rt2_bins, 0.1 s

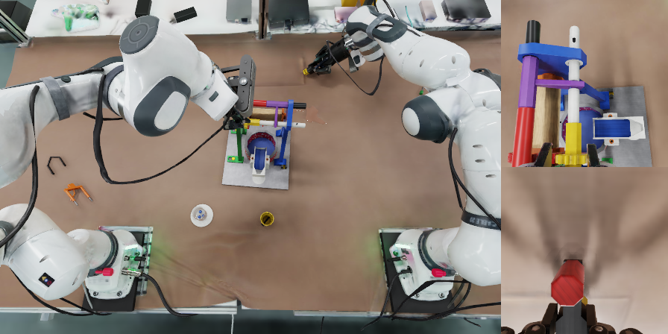R 755 -220 35, 4 67 -74, -100 4 -1, 25. L 344 55 342, 15 -42 -90, -98 9 -20, 30. Camera -10 28 930, 33 2 -94, 0 -100 -3

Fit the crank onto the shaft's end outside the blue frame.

0 128 128 134 128 128 128 255 128 128 128 128 128 128 168
